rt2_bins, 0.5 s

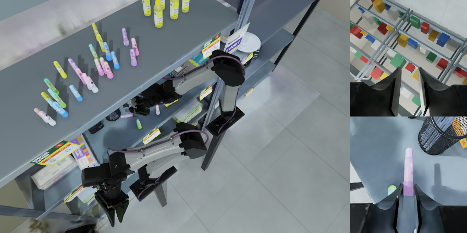R 277 128 102, 45 67 -60, 88 -46 15, 15. L -60 430 135, -43 56 -71, -10 -81 -58, 26. Camera -228 296 967, 37 -31 -87, -64 -77 0

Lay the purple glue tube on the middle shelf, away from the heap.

0 111 178 104 125 129 162 255 128 128 128 128 128 128 178
